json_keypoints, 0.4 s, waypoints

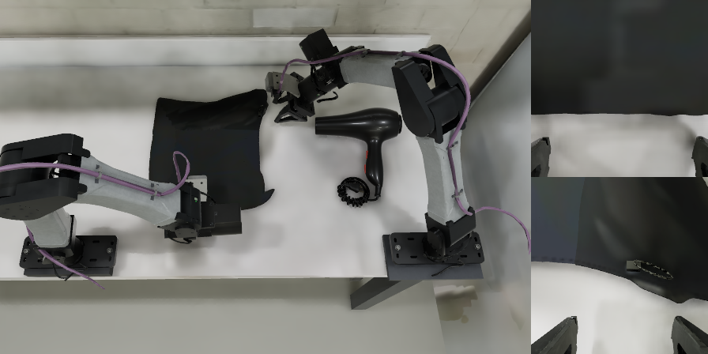R 361 -61 40, -6 67 -74, 100 5 -3, 52. L 78 132 17, 34 4 -94, 6 -100 -3, 80. Camera -228 -2 942, 41 -2 -91, -2 -100 2
{"right": {"points": [367.8, -142.2, 128.6, 324.9, -63.4, 41.2, 396.7, -59.5, 39.0]}, "left": {"points": [36.3, 126.4, 129.3, 80.5, 81.8, 15.4, 74.8, 181.7, 18.1]}}

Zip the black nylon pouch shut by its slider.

{"right": {"points": [377.4, -116.8, 106.0, 335.7, -36.9, 19.0, 407.4, -33.5, 17.4]}, "left": {"points": [35.5, 126.6, 129.3, 79.6, 81.8, 15.3, 74.1, 182.4, 18.2]}}
